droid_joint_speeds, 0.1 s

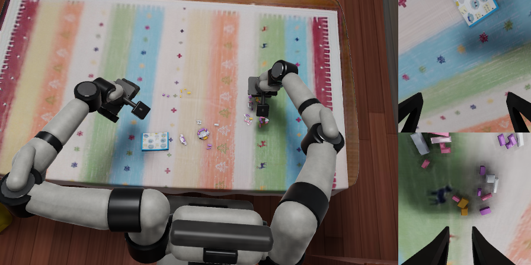R joints -58 21 -62 -53 -75 -54 -35, 527 -162 41, 15 -2 -99, 0 100 -2, 23. L joints -60 82 -64 -112 -11 -7 -70, 388 306 184, 0 0 -100, -88 48 0, 89. Camera -4 39 1221, 29 1 -96, 5 -100 0

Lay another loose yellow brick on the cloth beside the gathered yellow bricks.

[0.04, -0.04, 0.03, 0.06, -0.09, 0.00, 0.05, 0.73, 0.00, 0.00, 0.00, 0.00, 0.00, 0.00, 0.00, 0.00]
